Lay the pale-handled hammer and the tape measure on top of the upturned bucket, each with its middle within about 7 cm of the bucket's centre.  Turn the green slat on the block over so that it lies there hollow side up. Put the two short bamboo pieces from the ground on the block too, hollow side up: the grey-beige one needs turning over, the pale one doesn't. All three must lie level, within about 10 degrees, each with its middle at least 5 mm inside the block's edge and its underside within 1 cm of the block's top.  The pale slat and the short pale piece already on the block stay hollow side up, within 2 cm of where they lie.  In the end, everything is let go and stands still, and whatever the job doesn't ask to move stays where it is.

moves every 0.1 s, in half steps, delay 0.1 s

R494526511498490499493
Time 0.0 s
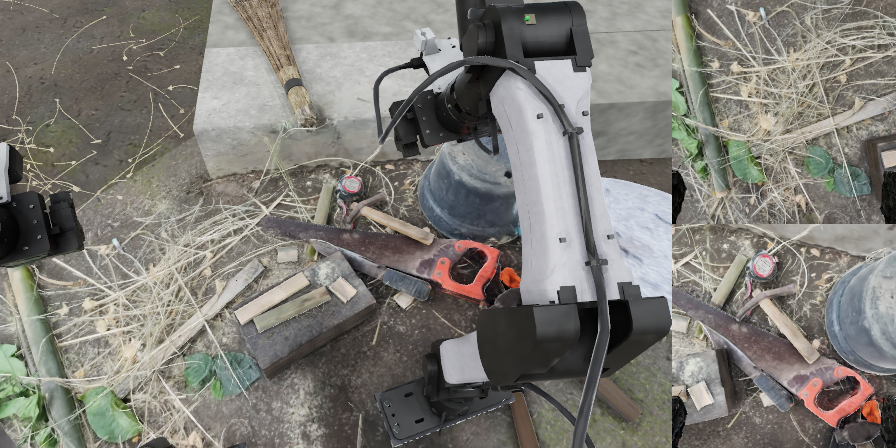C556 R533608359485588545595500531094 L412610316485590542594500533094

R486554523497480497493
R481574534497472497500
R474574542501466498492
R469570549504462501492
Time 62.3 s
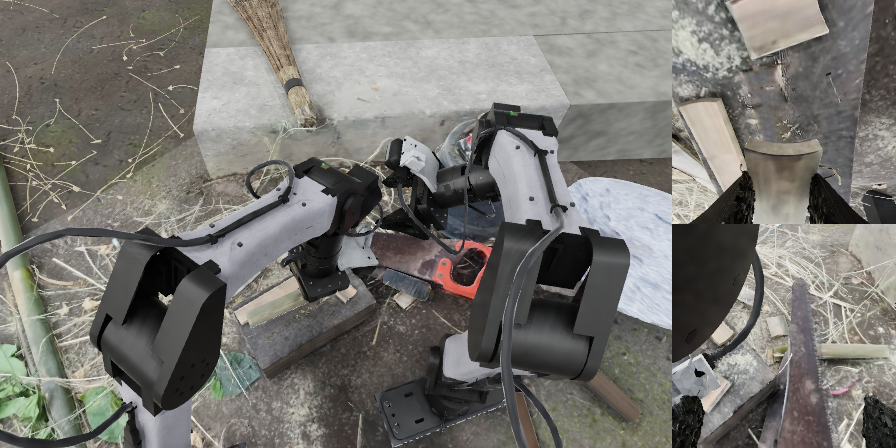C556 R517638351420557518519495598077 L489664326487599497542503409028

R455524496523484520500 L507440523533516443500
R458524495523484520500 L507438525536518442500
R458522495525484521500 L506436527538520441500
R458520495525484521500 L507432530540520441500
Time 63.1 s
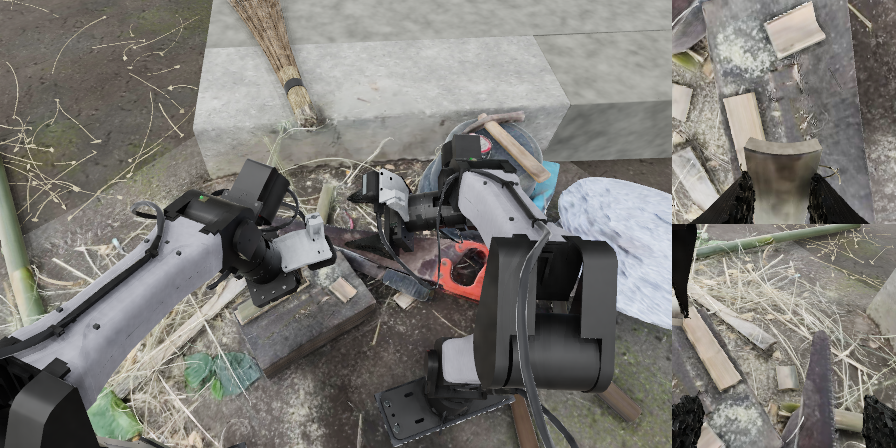C556 R504644347409539512505481598077 L482655326529594519537507407028

R458516495522486522500 L505420531549526440500
R459512495522486522500 L503418528551526441500
R459510495520488517500 L503414528553526441500
R460508493515488513500 L503412524553528441500
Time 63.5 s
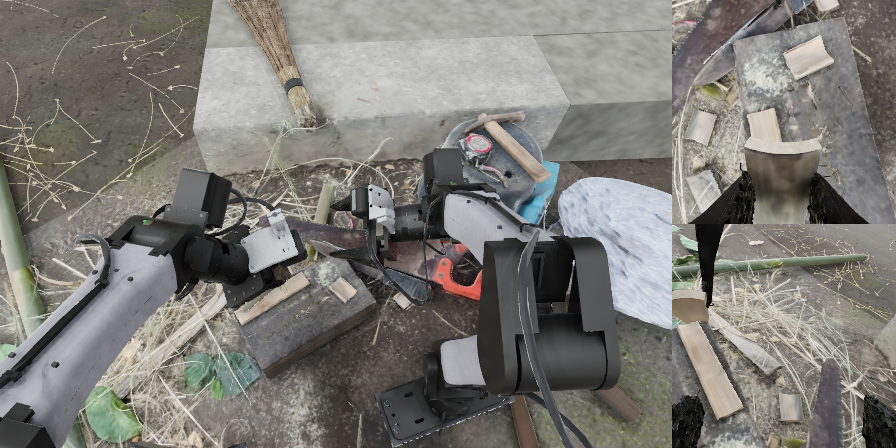C556 R497647344405530508499474597077 L478652328551581529535511407028

R462504494511490510500 L501408523555528442500
R462504494508492507500 L500404521556528443500
R466506493505492504500 L497404516558528443500
R467506491503494503500 L496402513558526443500
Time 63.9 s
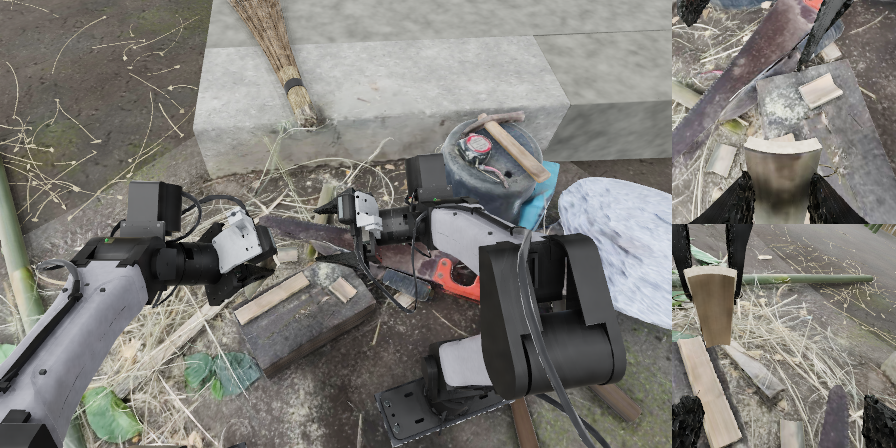C556 R491647343403526502494470595077 L474647331569562536534515407028

R480508498 L501412509551524458500
R482512496502498501500 L504418508549522459500
R484514499503498499500 L503426505549522459500
R482516496503496499500 L503446505540518467500
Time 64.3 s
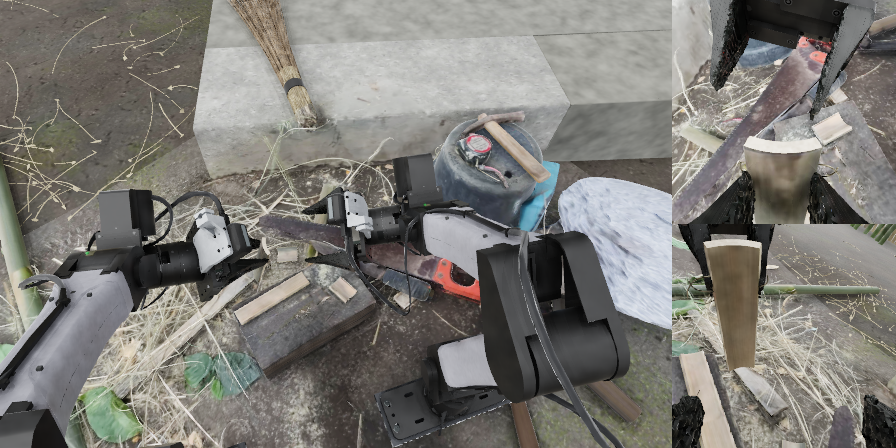C556 R487646342403524499491469595077 L473641332582542539533523408028

R484518497501496498500 L506458506533514477500
R489520501 L510460508526512485500
R492522504501498496500 L511466506523508488500
R492522504501496496500 L511472506518508491500
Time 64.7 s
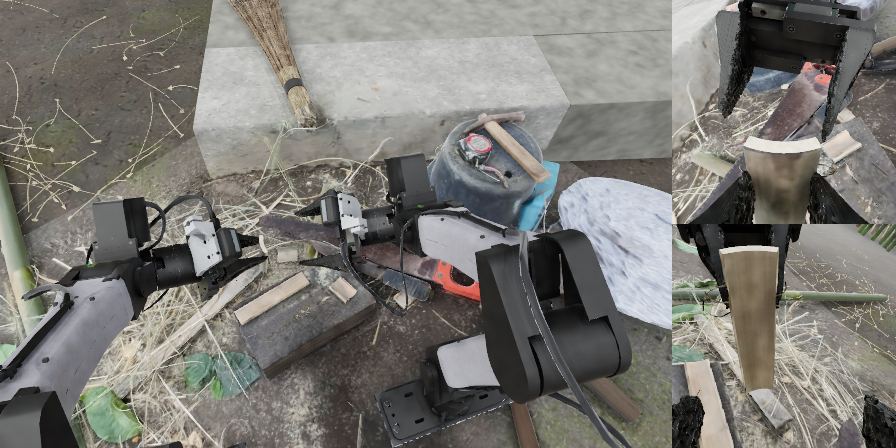C556 R485645340403523496488468594077 L473640333586532540532528410028

R492520504 L512476502516508490500
R491516503501494496500 L512474502513508492500
R491514503501494498500 L513476500513508492500
R492514504 L511474499513508492500
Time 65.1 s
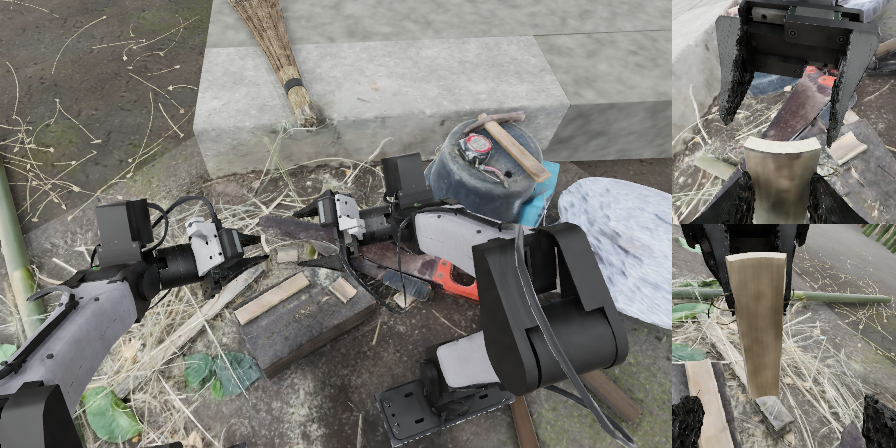C556 R484646340403524494486468594077 L474641334586531541532529410028

R496516501 L509474499513508492500
R497514501 L507472498513506494500
R497514501 L507470498513506494500
R497512501 L508470496513508494500
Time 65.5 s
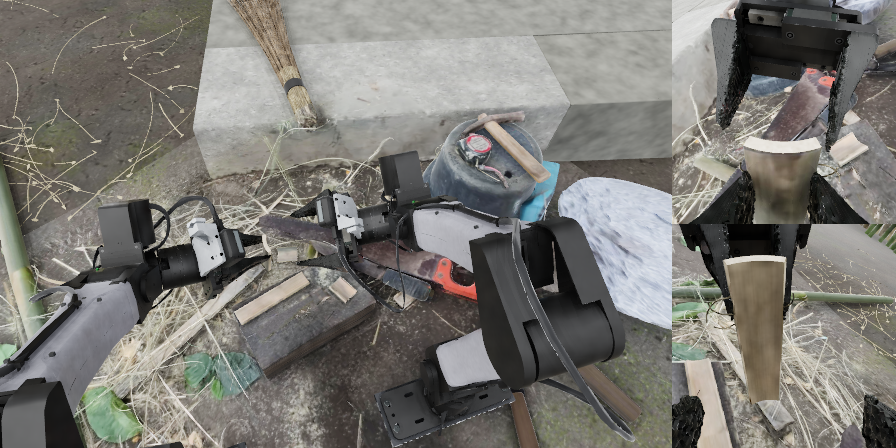C556 R484646340403524493485468594077 L474642334586530541532529410028

R497512503 L507470498513508494500
R497512503 L507470498513508494500
R497512503 L507470498513508494500
R497512501 L507470498513508494500
R497512501 L507470498513508494500
R497510501 L507472498513506494500
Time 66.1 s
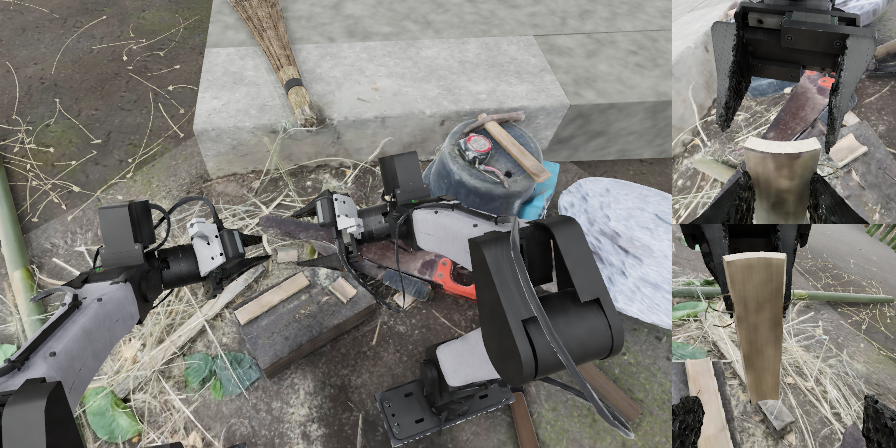C556 R484647340403524493485468594077 L474641334587529540532530410028

R497508501 L504476499510504495500
R497508501 L503482499508502496500
R497508501 L503486497
R497508501 L501488496
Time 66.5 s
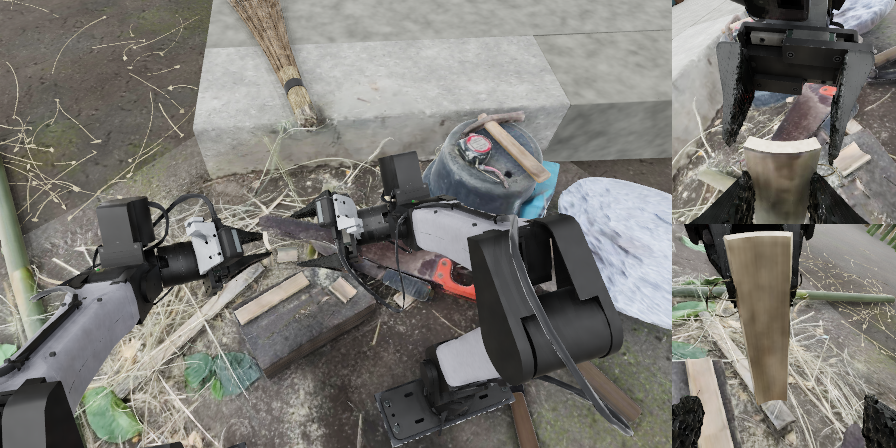C556 R484647340403524493485468594077 L475639334588526540531532411028

R497506501 L501490496
L501492496
L501492496
L501492496
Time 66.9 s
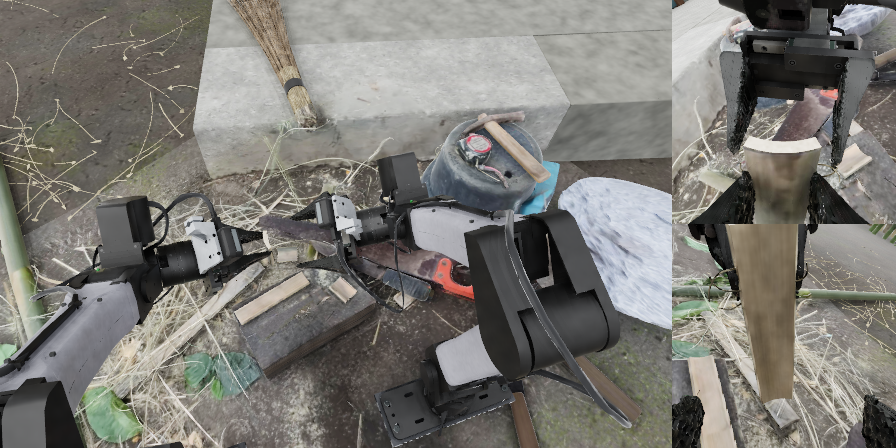C556 R484648340403525492484470594077 L475639334588526540531532411028

L501492496
L502492494
L501492496
L501494496
L501494496
L501494496
L501494496
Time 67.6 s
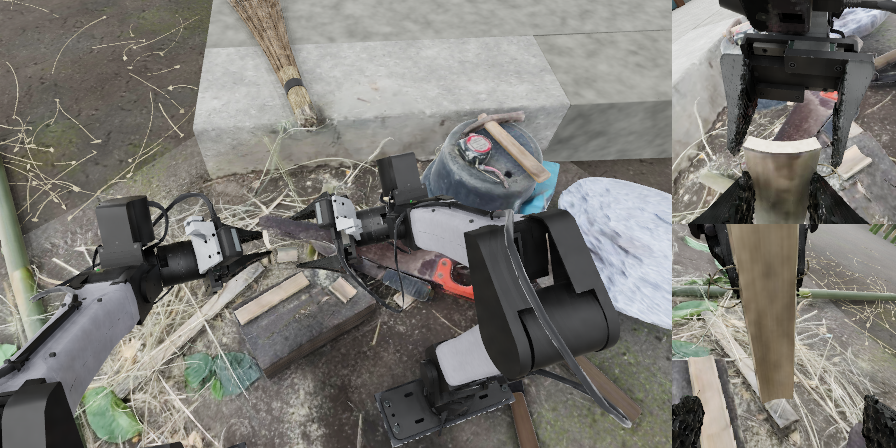C556 R483648340403525492484470594077 L475639334588525540531532411028

L501494496
L501494496
L501496496
hold
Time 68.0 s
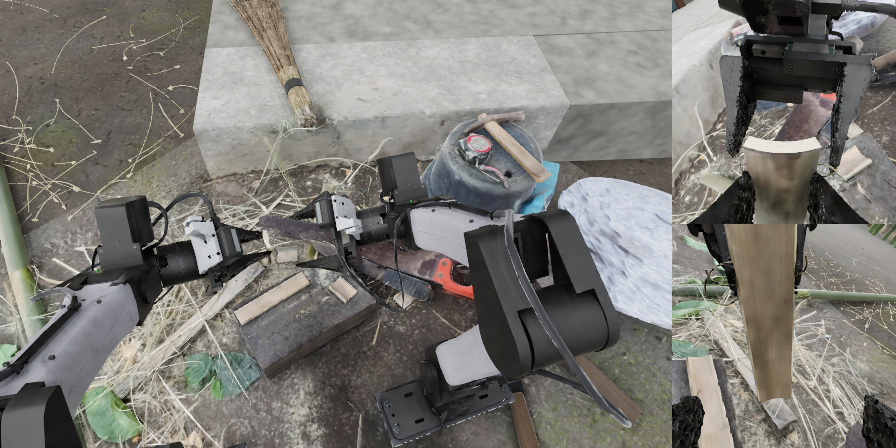C556 R483648340403525492484469594077 L475638334588525540531533411028

hold
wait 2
R483502493500490500500
R471504486500482500500
R470504488500482500500
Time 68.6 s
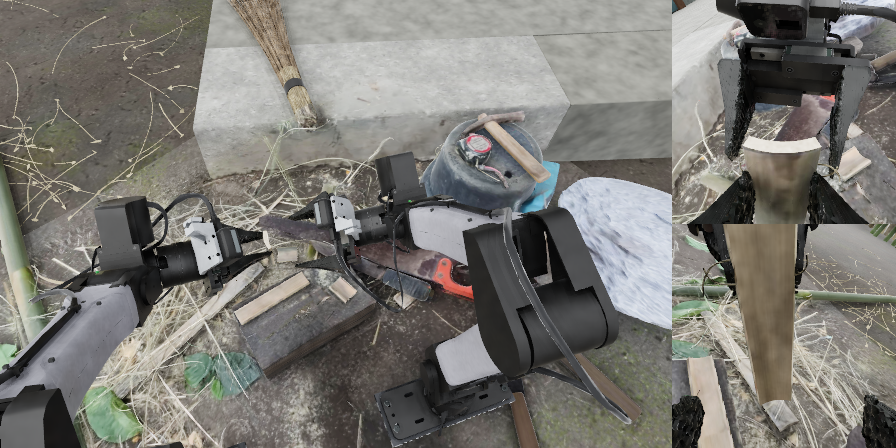C556 R482648340404525490482468593077 L475638334588525540531533411028

R475502486498484499500
R480504485496486499500
R482504484494488498500
R485504487494492498500
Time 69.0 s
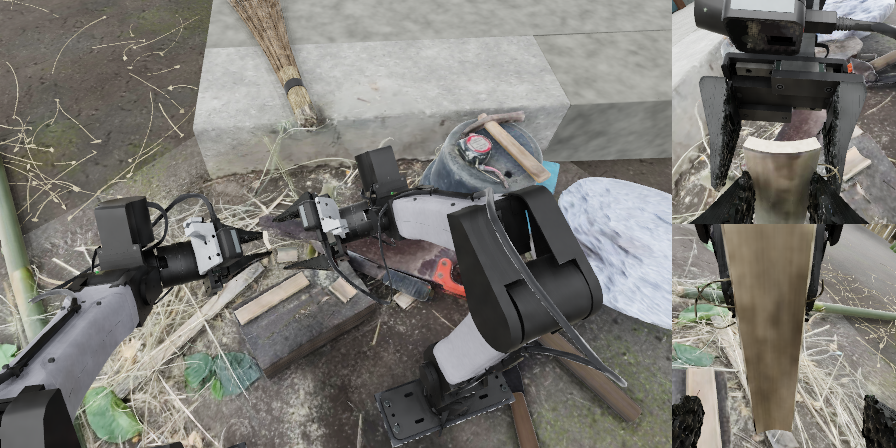C556 R477648339405524481473465590077 L475638334588525540531533411028

R487504487494496498500
R490502491494498498500
R492504493492500498500
R493504496492502498500
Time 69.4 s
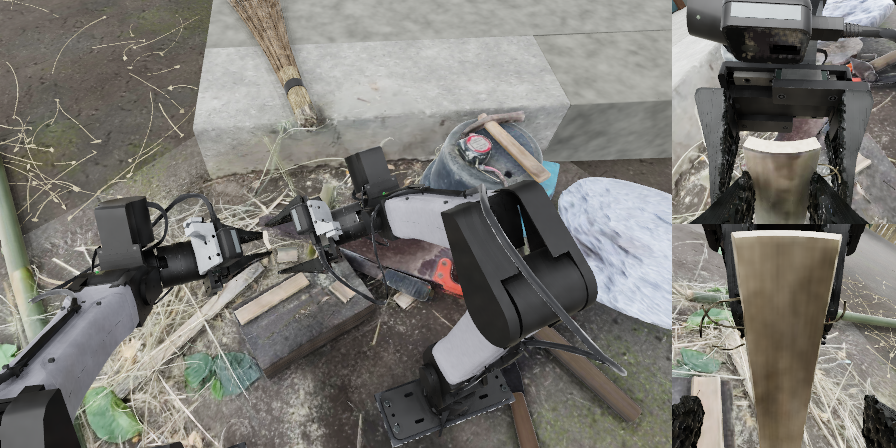C556 R475648337406524478470465589077 L475638334588525540531533411028

R493506496493504496500
R493508496493504496500
R495510496493504496500
R499514497494506494500
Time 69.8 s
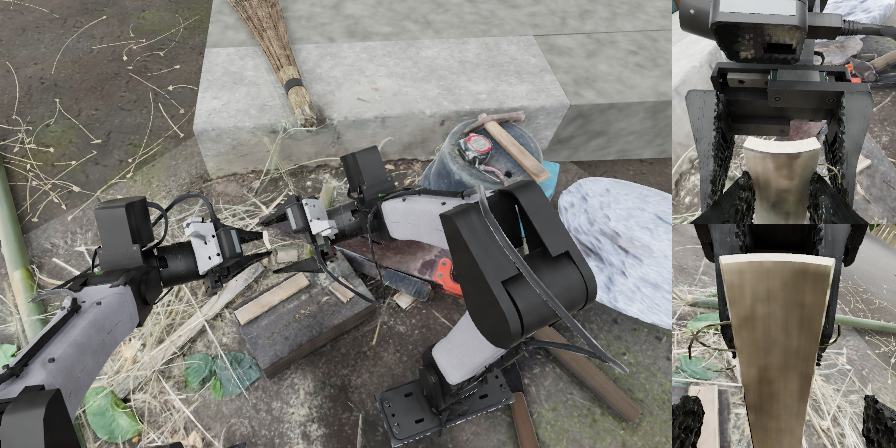C556 R473647337406523476469465589077 L475638334588525540531533411028

R501516496494506494500
R503518497494506494500
R505518497494506494500
R505518497494506494500
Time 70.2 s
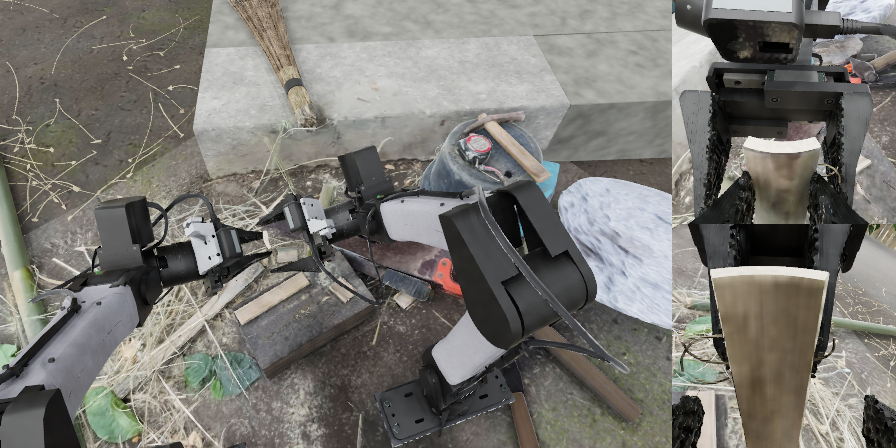C556 R472647337405522476469465588077 L475638334588525540531533411028

R507520498494506492500
R508520496494506492500
R508520496494506492500
R508520496494506492500
R508520496494506492500
R508520496494506492500
R508520496494506492500
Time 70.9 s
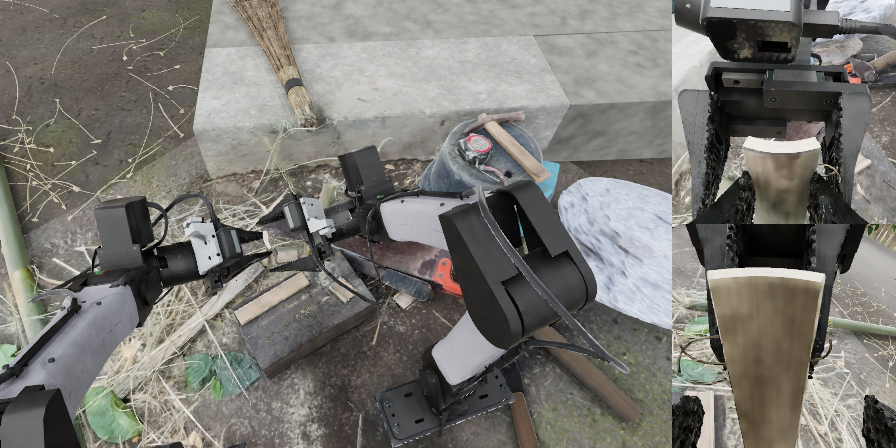C556 R472647337405522477470465589077 L475638334588525540531533411028

R505518497494506494500
R504510499496504494500
R502504501
hold
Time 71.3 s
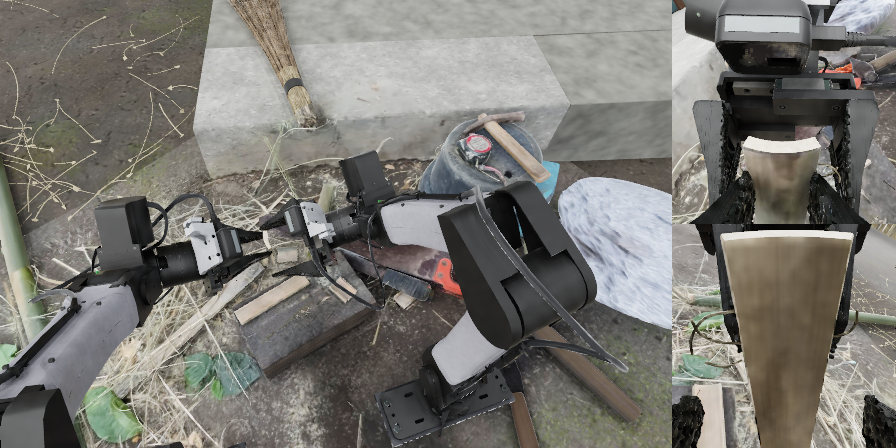C556 R473649336406524478470468590077 L475638334588525540531533411027

R502498501498502499495
R502498501498500499495
R500498500498500499492
R500498500500500500492
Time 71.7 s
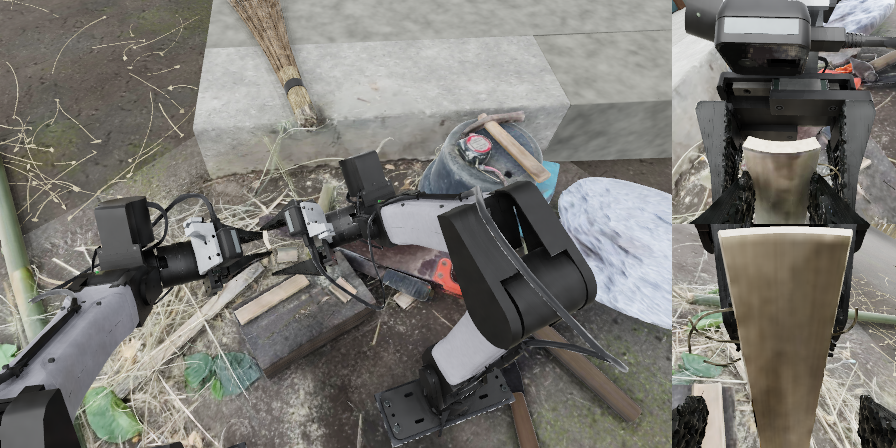C556 R473649336406525478470468590072 L475638334588525540531533411027

R502498501500500500492
R500498500500500500492
R500498500500500500492
R502498501498500499492
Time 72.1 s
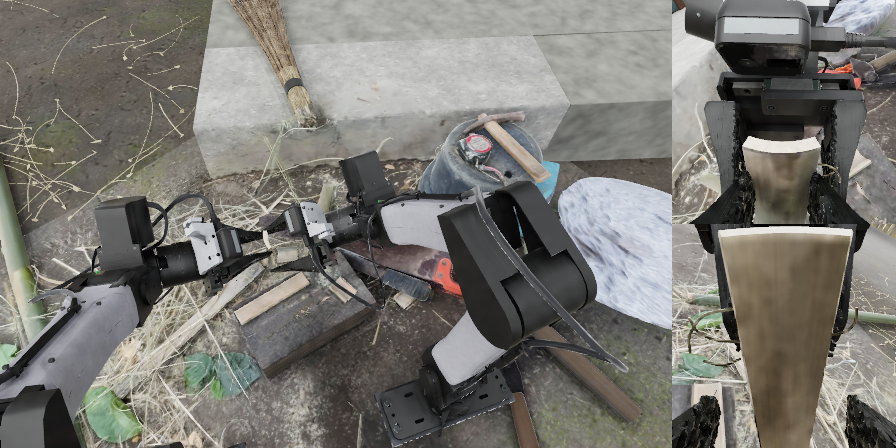C556 R473649336406525478470468590060 L475638334588525540531533411027

R502498501498500499492
R500498500500500500492
R500498500500500500492
R500498500500500500492
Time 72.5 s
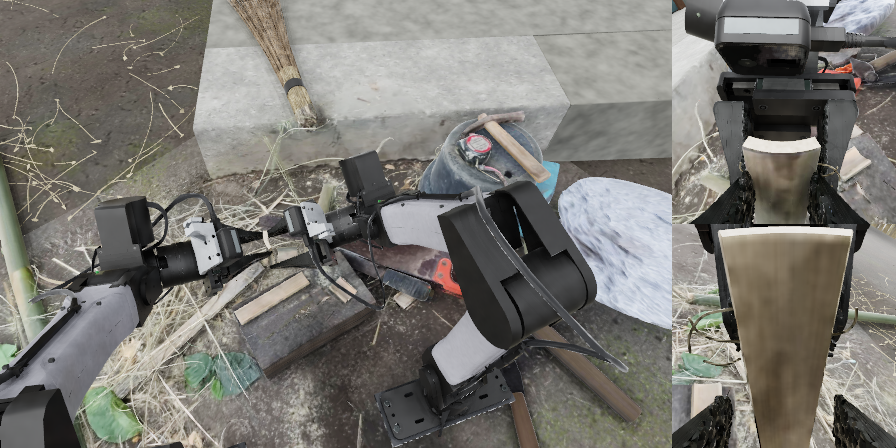C556 R473649336406525478470468590049 L475638334588525540531533411027

R502498501500500500492
R502498501500500500492
R500498500500500500492
R500498500498500499492
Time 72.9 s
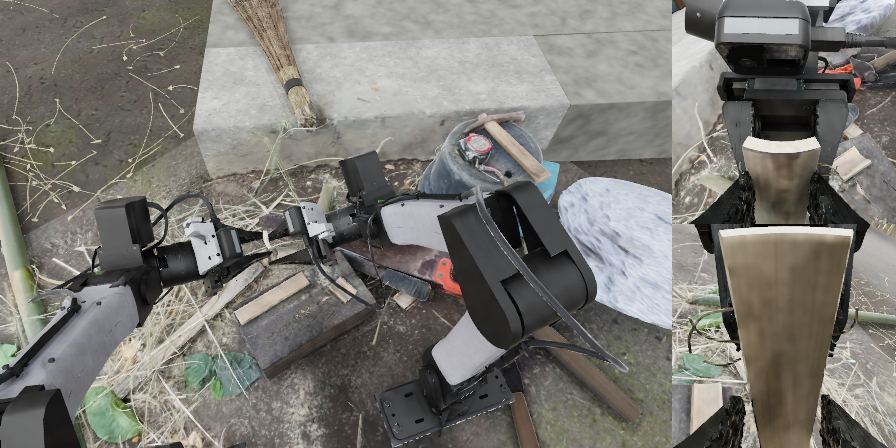C556 R473649336406525478470468590037 L475638334588525540531533411027

R500498500498500499492
R502498501500500500492
R500498500500500500492
R500498500498500499492
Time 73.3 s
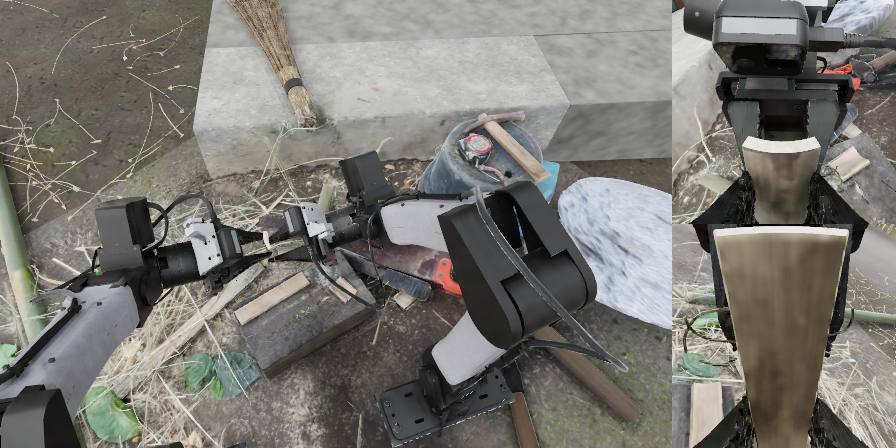C556 R473649336406525478470468590028 L475638334588525540531533411027

R500496500498500499495
R500496500500500500495
R500498500500500500506
hold
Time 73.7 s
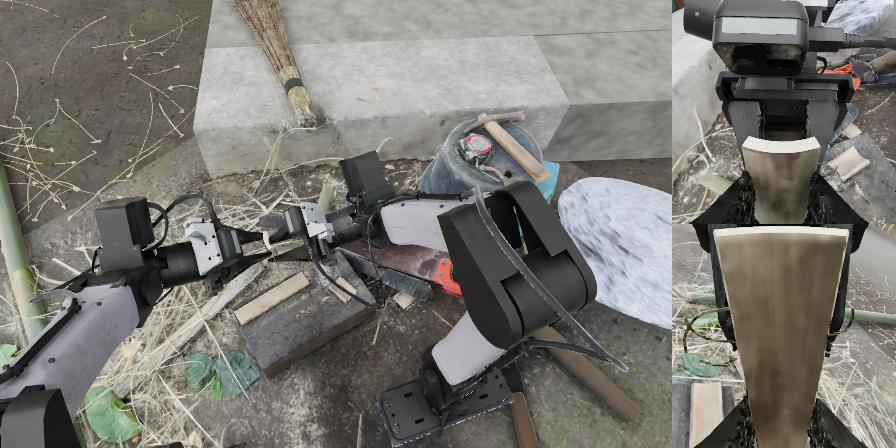C556 R473649336406525478470468590027 L475638334588525540531533411027

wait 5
L499498502501500503536
L499498502501500503536
L499498502500500500522
hold
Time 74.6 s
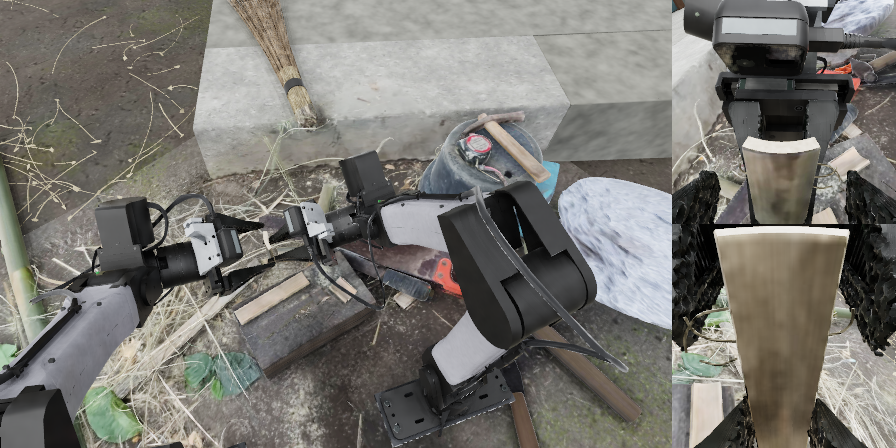C556 R473649336406525478470468590027 L475638334588525540531533411062

hold
hold
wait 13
R519498506500508500500 L481502494499494502500
R536498514500514500500 L464502488499488502500
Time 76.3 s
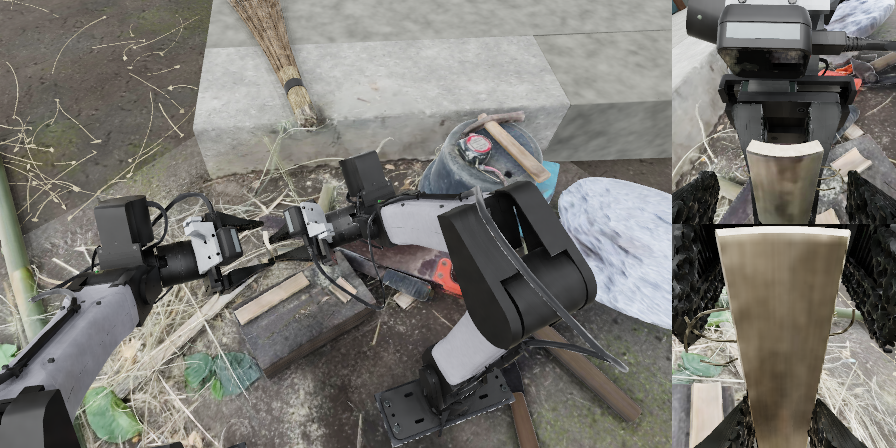C556 R473649336406525478470468590028 L475638334588525540531533411062

R540500507502516494500 L441500481498480499506
R539510498501516485500 L424500475497474495506
R525520483500510473500 L418508469491472489506
R516526476501508465500 L419516465485472482500
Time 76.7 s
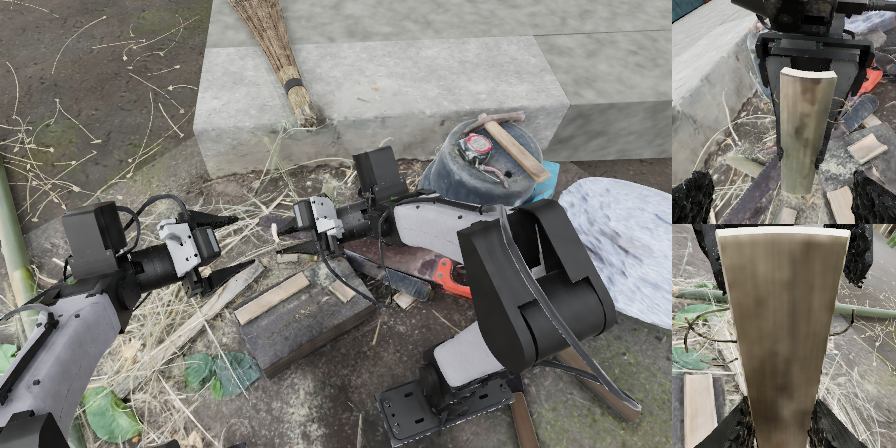C556 R477646338405527485476465590028 L465635333583524551541535416068

R509526478502504463500 L427516466485476482500
R503518478506502462500 L429514465485476481500
R500516479507502460500 L428512462486476479500
R502516480507502460500 L432508463488478479500
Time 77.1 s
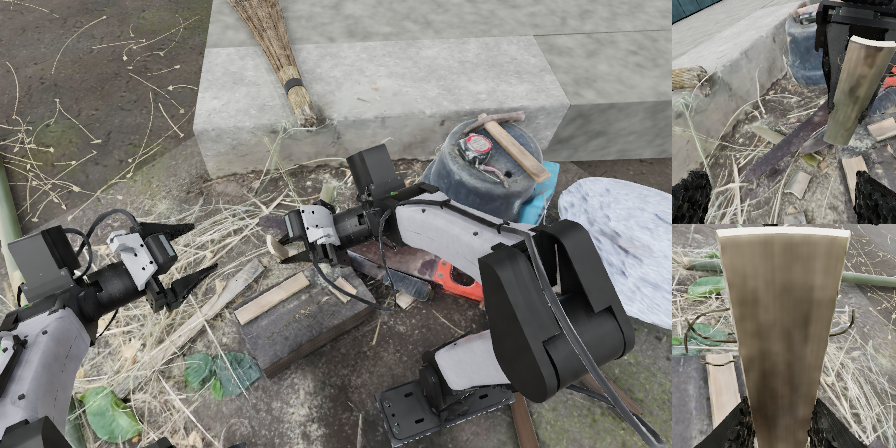C556 R477648334410543488472467590028 L450636331575522563557529423070

R502516480507502458500 L431506465488478479506
R504518482509504459500 L430502469488478477506
R504518482509504461500 L429502473488478477500
R505518485509504461500 L430502471488476477500
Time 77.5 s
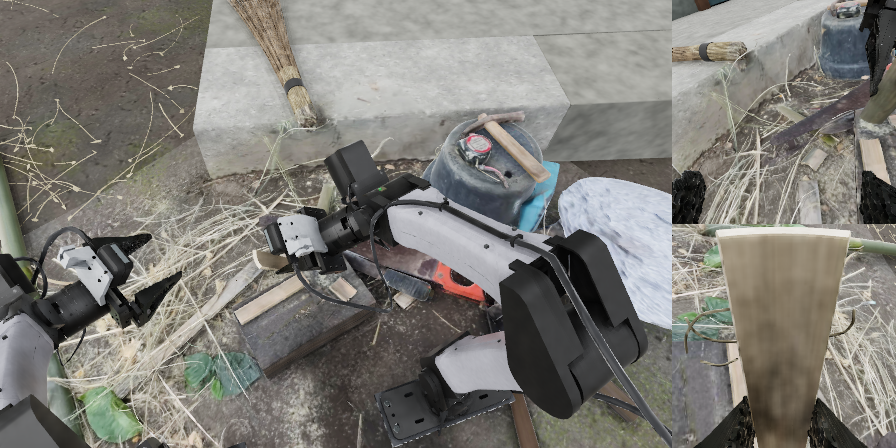C556 R476649330420559488464469588028 L436636327565520573570521432075

R506516487509506459500 L430500469489476475500
R506514489509506461500 L434498470491476476500
R506516489509508461500 L433498472490476474506
R507520492509508459500 L431498471490474474506
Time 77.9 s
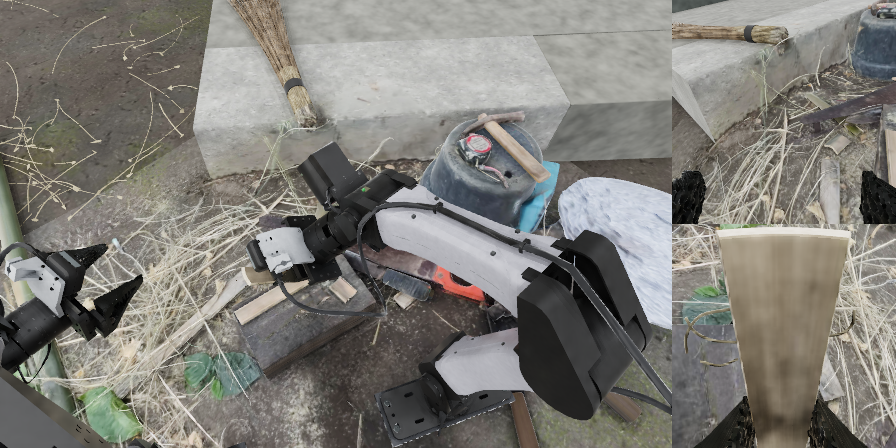C556 R475650326432573491457472586028 L423636324555519581580513442076

R506522494507508460500 L433496474492474474500
R506524496507510458500 L430496475492474472500
R508532496506510456500 L428498477490472472500
R508534494506510456500 L428498477490472472500
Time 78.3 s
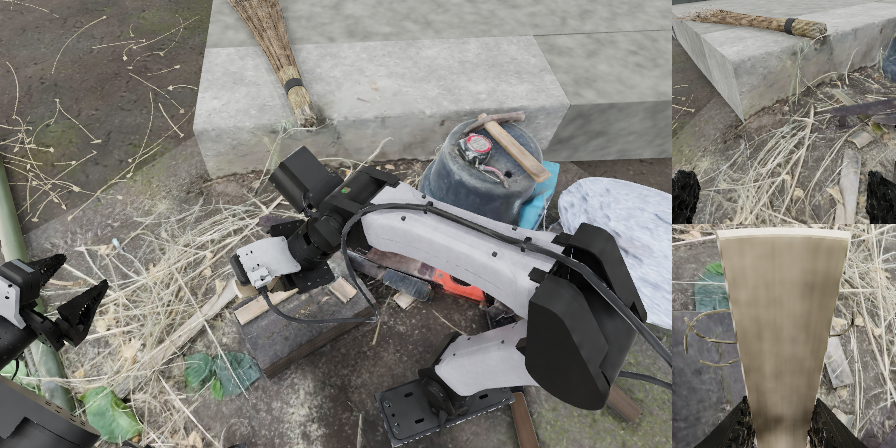C556 R475651323446584495452474584028 L410635321544519588589506454080

R509536492509510452500 L455498483493482475500
R507536492511510447500 L480502491496490480500
R506538489514508444500 L497504495496496480500
R509540490515510440500 L502504494497496482500
